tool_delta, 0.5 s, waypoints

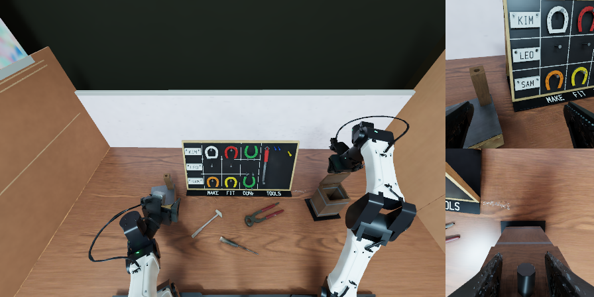R 457 624 468, -4 97 25, 99 1 10, 40. L -226 650 359, 25 21 95, 97 -1 -25, 81. Camera 849, -1 72 70, 100 2 0

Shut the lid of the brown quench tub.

R501500495499501500501 L500500500500500500501
